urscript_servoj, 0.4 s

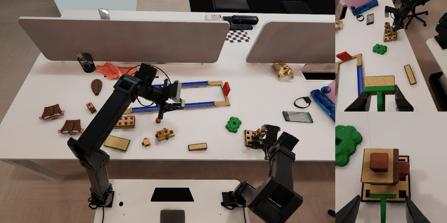R joints -41 66 35 -23 -20 -23, 259 -448 79, 63 -11 -77, -18 -98 -1, 53. L joints -28 104 117 -64 48 58, 313 -20 320, -3 -85 -52, -97 14 -18, 31. Camera -93 41 915, 53 -2 -85, 0 -100 2
servoj([-0.7073, 1.1466, 0.6190, -0.3929, -0.3409, -0.4069]) # right
rq_move(101) # right
servoj([-0.4889, 1.8201, 2.0349, -1.1186, 0.8414, 1.0073]) # left
rq_move(165) # left

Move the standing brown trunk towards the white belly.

servoj([-0.6849, 1.2031, 0.6065, -0.3082, -0.3277, -0.3859]) # right
rq_move(98) # right
rq_move(255) # left
